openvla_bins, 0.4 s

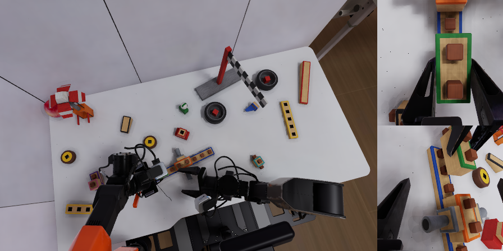R -21 193 718, -94 -2 34, -13 -90 -42, 89. L -106 177 745, 46 1 89, 43 87 -24, 31. Camera 823, 0 -28 -96

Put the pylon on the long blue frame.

128 128 128 128 128 128 247 128 131 134 125 129 127 0
